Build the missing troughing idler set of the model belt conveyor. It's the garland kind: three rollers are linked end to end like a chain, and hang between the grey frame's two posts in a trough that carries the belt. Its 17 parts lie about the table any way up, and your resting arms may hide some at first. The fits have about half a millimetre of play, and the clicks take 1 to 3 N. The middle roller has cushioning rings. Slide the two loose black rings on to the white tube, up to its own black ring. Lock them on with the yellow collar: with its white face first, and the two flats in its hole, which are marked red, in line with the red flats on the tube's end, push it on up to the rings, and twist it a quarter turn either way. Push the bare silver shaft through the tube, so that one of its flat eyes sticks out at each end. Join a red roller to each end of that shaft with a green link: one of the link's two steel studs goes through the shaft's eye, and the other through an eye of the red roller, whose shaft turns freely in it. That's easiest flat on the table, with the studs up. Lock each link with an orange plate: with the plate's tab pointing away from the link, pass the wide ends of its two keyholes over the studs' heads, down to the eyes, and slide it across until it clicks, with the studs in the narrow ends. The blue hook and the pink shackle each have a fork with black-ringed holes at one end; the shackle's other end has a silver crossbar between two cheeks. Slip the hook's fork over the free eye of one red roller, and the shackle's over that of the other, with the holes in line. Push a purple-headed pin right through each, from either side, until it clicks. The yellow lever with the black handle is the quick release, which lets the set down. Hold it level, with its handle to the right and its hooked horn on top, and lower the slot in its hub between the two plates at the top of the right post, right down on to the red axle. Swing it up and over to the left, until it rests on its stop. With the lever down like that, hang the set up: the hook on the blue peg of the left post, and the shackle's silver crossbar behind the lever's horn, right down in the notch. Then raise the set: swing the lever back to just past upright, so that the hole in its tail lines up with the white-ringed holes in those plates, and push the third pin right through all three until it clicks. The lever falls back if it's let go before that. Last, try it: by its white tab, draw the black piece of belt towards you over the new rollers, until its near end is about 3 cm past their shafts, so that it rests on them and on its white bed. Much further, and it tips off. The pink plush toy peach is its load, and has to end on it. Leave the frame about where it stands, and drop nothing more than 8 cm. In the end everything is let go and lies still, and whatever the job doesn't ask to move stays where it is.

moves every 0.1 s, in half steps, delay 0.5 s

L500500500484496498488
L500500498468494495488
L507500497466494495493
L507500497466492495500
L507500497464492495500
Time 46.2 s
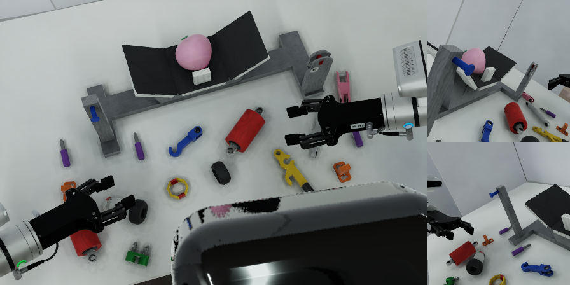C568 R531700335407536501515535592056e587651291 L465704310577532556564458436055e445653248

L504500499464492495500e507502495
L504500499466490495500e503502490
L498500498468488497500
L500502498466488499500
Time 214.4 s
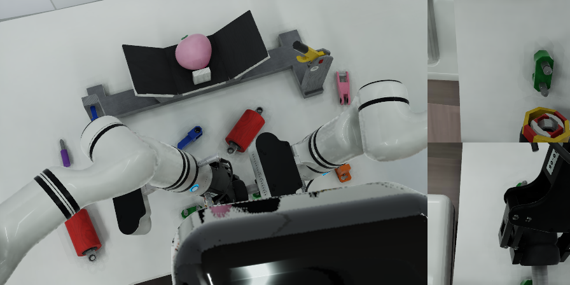C568 R521720316466594503473487595014e599624314 L511719313547588509472505596043e434640269

R485496494 L519488505503500494490
R488496496 L519488505501500494490
R490498497 L519488505501500494490
R490498497 L519488505503500494490
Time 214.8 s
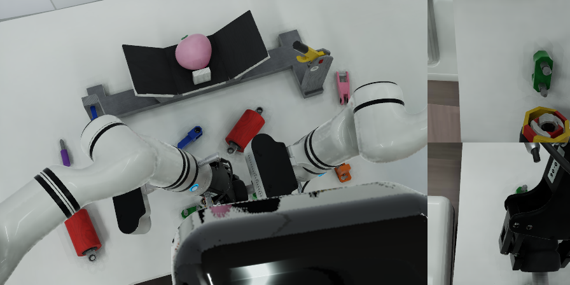C568 R519720316466594503473487595014e598624315 L511719313547588509472505596043e434640269

R492498497 L518488503503500494490
R492496497 L520488503503500494490
R492496497 L519488505501500494490
R492498497 L519488505501502494490
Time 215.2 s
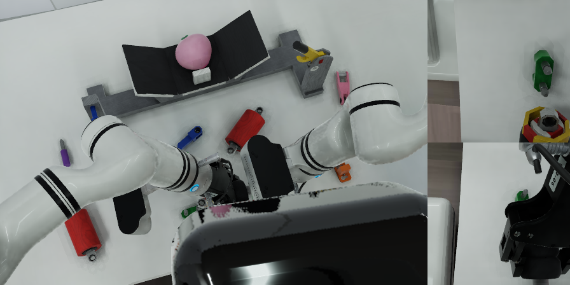C568 R518720315466594503473487595014e597625315 L511719313547588509472505596043e434640269

R492498497 L518488503501500494490
R492496497 L518488503503500494490
R494496497 L518488505503500494490
R494498497 L518488505503500494490
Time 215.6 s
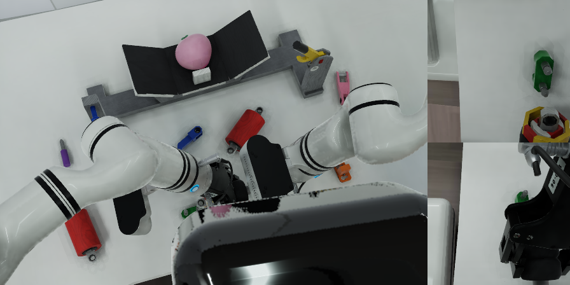C568 R518720315466594503473487595014e597625315 L511719313547588509472505596043e434640269

R494498497 L518488505501500494490
R494498497500498502514 L519486505501500494490
R494498497500498502512 L519486505503500494490
R501484496500500500508 L518488505503500494490
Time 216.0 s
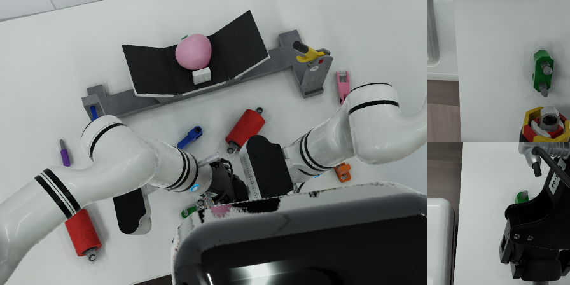C568 R518719315466594503473487595014e597625315 L511719313547588509472505596042e434640269

R505470497 L508496501
R506460499 L478486501502500502490
R508458499 L450474499501498504490
R510476503 L453486501
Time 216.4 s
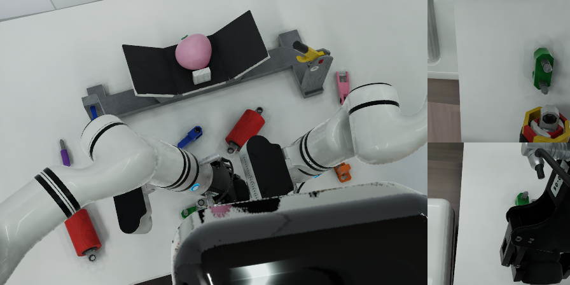C568 R518720315465594503472487595023e597624315 L513718314548587510472505596042e434640269

R510496503 L447490500501498506490
L440478497503498509490
L425478501502496510490
R484500496499500496508 L425480501503498509490
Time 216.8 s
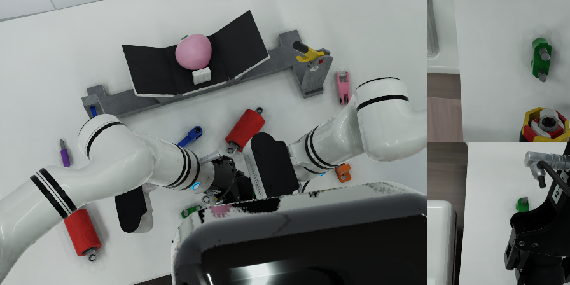C568 R519712314464593503472486595024e599622316 L510714314549587511472504596042e432639269

R467500491497498491508 L423482499503498509490e468490471
R453496487495496491505 L423484499502496510490e472492470
R449502486496498487500 L426490497500496510490
R442508483496498485500 L423490499501496508490
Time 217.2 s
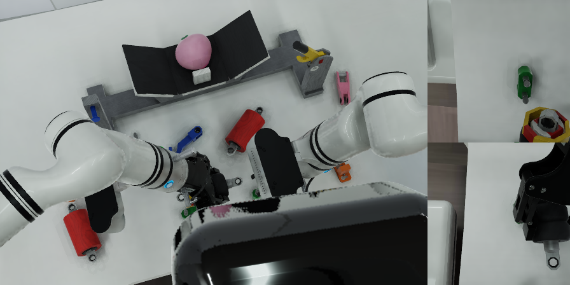C568 R520712315465594503472486595024e598620317 L499710314545589513471501596042e425635265

R437508476494496487500 L423490499503496509490
R441512477494496487500 L422494496503496509490
R442518479496496487500 L422496496503496509490
R447518478496496489500 L428498497501496508490e484494469
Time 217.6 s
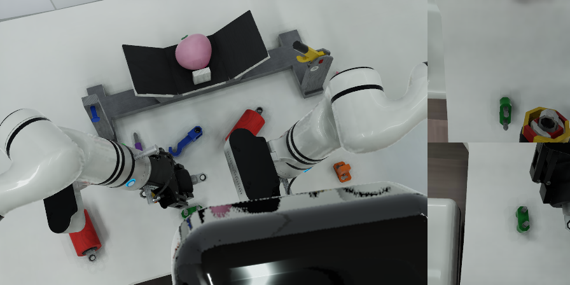C568 R513713314473596501472491596031e586621320 L485706314539591516470497595042e418632260

R464510483495496493500 L454498497501498506490e495502481
R486504488 L464502495499496504490
R499500496 L462502498499498504490
L460504500501498506490
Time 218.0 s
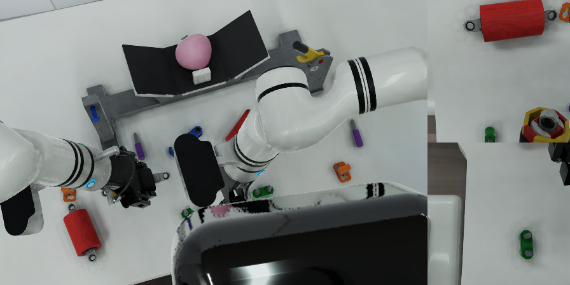C568 R501716311483598498470497595031e568622320 L470704314534592519468493594042e412628255

L470502498
L474502498
L478502499
L482502499500498502490
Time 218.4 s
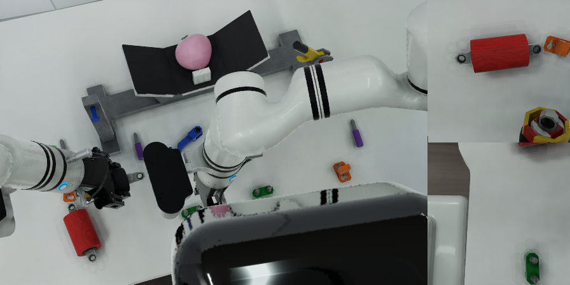C568 R496717309485599495469500595031e560622319 L461704314531593520467491594042e410627251

L484500500
Re495490503 L484500500500498502490
Re495488503 L484502500e501506492
L486502498500498502490e503506492
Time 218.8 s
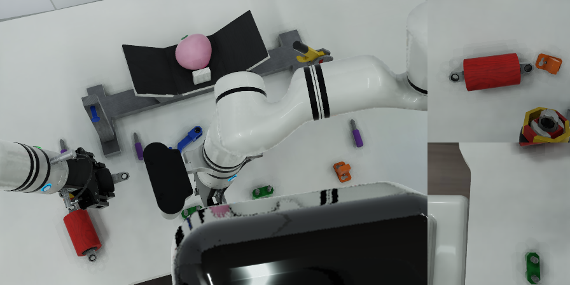C568 R497717309486599495468500595031e559622319 L457704313529593520467490594042e409625249

L490504497
L494502497
L496502499
L496502499
